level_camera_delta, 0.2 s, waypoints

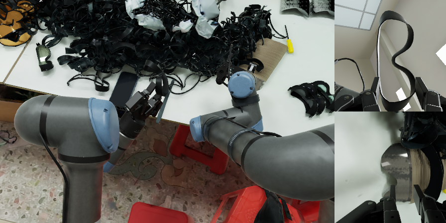R 321 926 649, 32 74 59, 36 -67 65, 26. L -19 736 483, 58 -56 59, -52 -81 -27, 50. Camera 997, 1 88 48, 100 -1 0

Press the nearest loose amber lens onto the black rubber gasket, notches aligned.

R506514510500500500501 L500500500500500500460
